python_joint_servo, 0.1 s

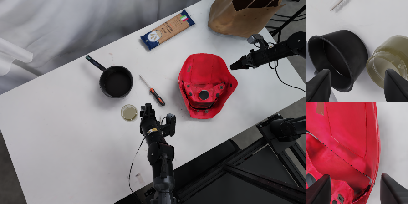R joints -13 92 -55 45 57 -30, 324 -241 151, 26 55 -80, -6 -81 -58, 42. L joints -27 78 -42 35 22 61, 330 199 170, 66 -7 -75, -67 39 -63, 48. Camera 233 214 896, 17 -9 -98, -49 -87 0
right.servo_j([-0.227, 1.611, -0.953, 0.780, 0.998, -0.518])
right.gripper.move(0.042)
left.servo_j([-0.479, 1.358, -0.726, 0.617, 0.392, 1.059])
left.gripper.move(0.048)

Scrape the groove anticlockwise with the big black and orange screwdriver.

left.servo_j([-0.533, 1.487, -0.803, 0.700, 0.416, 1.143])
